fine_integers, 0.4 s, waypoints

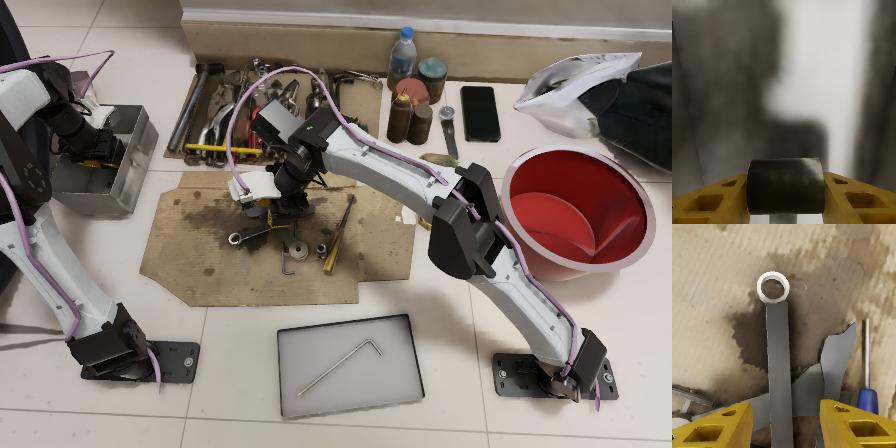R 276 149 71, -14 50 -85, 91 40 8, 35. L 399 523 48, 9 3 -100, 1 -100 -3, 33. Camera -83 -6 722, 46 4 -89, 4 -100 -2
27583,14943,7117,-14384,-22671,-5047,3474,39940,52348,4776,-31095,-155,-1413,3271

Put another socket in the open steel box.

27130,15081,6340,-14366,-22470,-4834,3466,39468,52282,3006,-31393,-309,-1002,0
